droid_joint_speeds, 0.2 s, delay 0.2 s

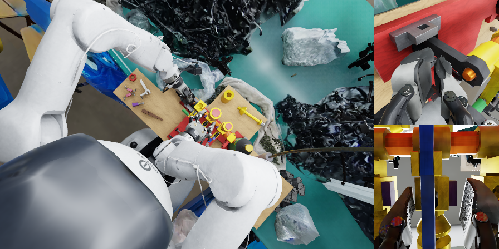R joints -150 104 128 -122 -54 -23 80, 369 -32 188, 82 -1 -57, 2 100 0, 51. L joints 160 75 -105 -87 -89 -32 -23, 385 79 105, -2 -72 -70, 1 -70 72, 0. Camera 241 -31 985, 6 6 -100, 69 -73 0

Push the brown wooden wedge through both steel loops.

[0.00, 0.00, 0.00, 0.00, 0.00, 0.00, 0.00, 0.57, 0.01, 0.01, 0.00, 0.01, 0.00, 0.00, 0.00, 1.00]
